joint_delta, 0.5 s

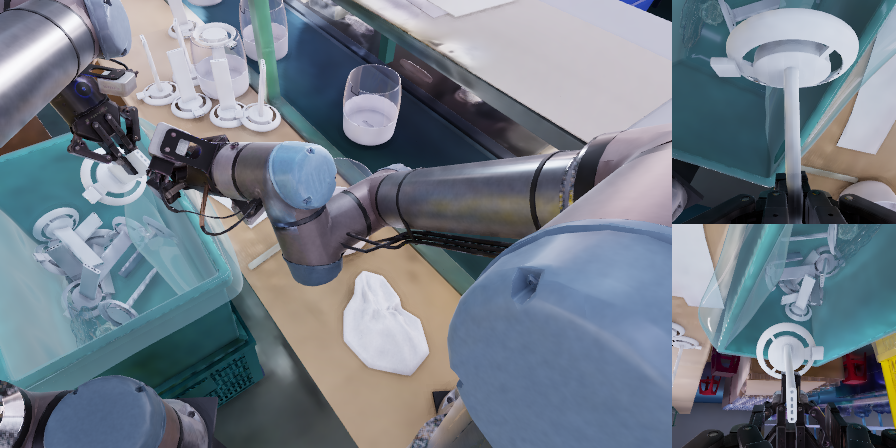R joints 124 -86 129 -197 -70 -9, 364 243 292, 51 75 -42, -83 56 0, 52. L joints 93 -90 102 -88 -110 129, 417 326 241, -22 -36 -91, 84 -55 1, 12. Camera -112 13 749, 60 -6 -79, -6 -100 4

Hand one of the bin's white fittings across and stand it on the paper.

R508520485493493504501 L500497501501498501489
